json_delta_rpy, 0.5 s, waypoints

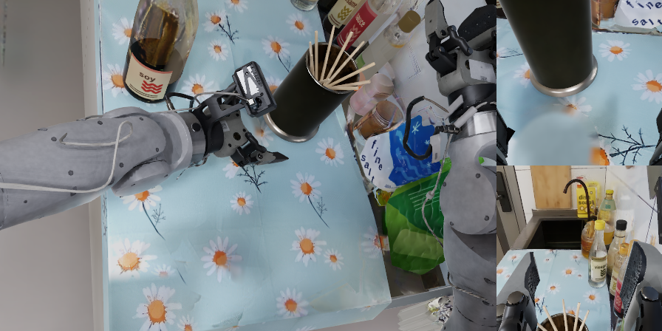R 502 -266 379, 98 0 17, 0 -100 0, 71. L 479 -116 112, 31 -94 -15, -95 -30 -7, 121. Camera 151 200 698, 36 -39 -85, -15 -92 35

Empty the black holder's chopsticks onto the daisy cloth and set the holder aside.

{"right": {"rotation": {"roll": 0.0, "pitch": -0.1, "yaw": -0.1}, "grip": 0.58}, "left": {"position": {"x": 24.2, "y": -40.1, "z": -25.1}, "rotation": {"roll": -9.6, "pitch": 0.9, "yaw": 16.4}}}
